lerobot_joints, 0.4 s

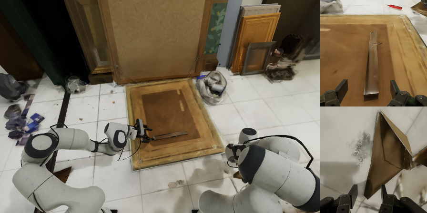R joints -38 4 2 -151 -32 146 37, 303 -576 80, -23 -20 -95, -67 -67 30, 45. L joints -124 -64 115 -138 6 178 84, 524 24 98, 16 -80 -58, -98 -21 0, 76. Camera -44 -19 1165, 62 -1 -79, 0 -100 1
{"right_j1.pos": -37.9, "right_j2.pos": 4.1, "right_j3.pos": 2.0, "right_j4.pos": -151.0, "right_j5.pos": -31.9, "right_j6.pos": 146.3, "right_j7.pos": 37.4, "right_grip.pos": 51, "left_j1.pos": -124.4, "left_j2.pos": -63.7, "left_j3.pos": 115.1, "left_j4.pos": -137.7, "left_j5.pos": 6.0, "left_j6.pos": 177.9, "left_j7.pos": 84.1, "left_grip.pos": 86}

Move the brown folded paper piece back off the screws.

{"right_j1.pos": -36.0, "right_j2.pos": 5.0, "right_j3.pos": 2.5, "right_j4.pos": -146.5, "right_j5.pos": -48.8, "right_j6.pos": 140.9, "right_j7.pos": 32.7, "right_grip.pos": 51, "left_j1.pos": -124.4, "left_j2.pos": -63.7, "left_j3.pos": 115.1, "left_j4.pos": -137.7, "left_j5.pos": 6.0, "left_j6.pos": 177.9, "left_j7.pos": 84.1, "left_grip.pos": 86}
